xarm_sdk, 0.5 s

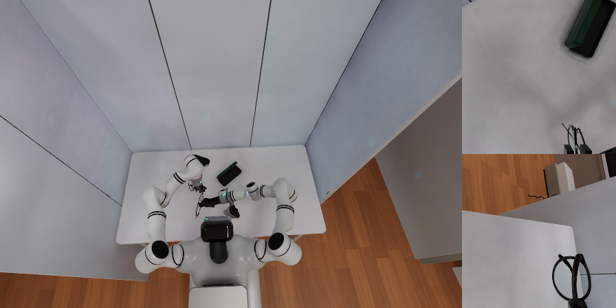R 295 106 150, -3 86 -51, 13 51 85, 4. L 356 112 220, 1 5 -100, -44 -90 -5, 13. Camera -114 -33 1474, 48 -3 -88, -6 -100 0
right.set_servo_cartesian([294.7, 106.2, 150.5, 120.9, -7.0, 177.7])
right.set_gripper_position(54)
left.set_servo_cartesian([356.2, 111.8, 219.6, -177.2, 0.9, -26.1])
left.set_gripper_position(168)

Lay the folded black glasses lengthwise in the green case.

right.set_servo_cartesian([294.7, 106.2, 150.5, 121.0, -7.0, 177.7])
right.set_gripper_position(0)
left.set_servo_cartesian([357.1, 118.9, 219.4, -177.3, 0.0, -25.9])
left.set_gripper_position(169)
